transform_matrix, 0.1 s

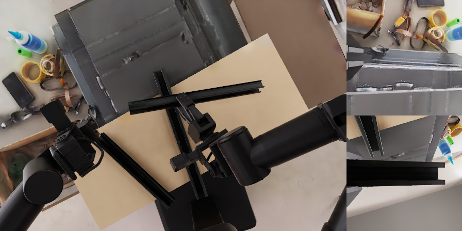R 429 -60 149, 90 27 -35, 41 -22 89, 37. L 469 241 87, 37 6 -93, 17 -98 0, 13. Camera 401 -39 910, 0 2 -100, -33 -94 -2
right matrix: -0.161 0.407 0.899 0.429 0.938 -0.221 0.268 -0.060 0.308 0.886 -0.346 0.149; gripper: 0.037
left matrix: 0.911 0.175 0.373 0.469 0.163 -0.985 0.064 0.241 0.379 0.002 -0.925 0.087; gripper: 0.013

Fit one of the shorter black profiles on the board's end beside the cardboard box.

right matrix: -0.408 0.291 0.866 0.410 0.899 -0.038 0.436 -0.019 0.160 0.956 -0.246 0.155; gripper: 0.000
left matrix: 0.911 0.175 0.373 0.469 0.162 -0.985 0.065 0.241 0.379 0.001 -0.925 0.087; gripper: 0.014
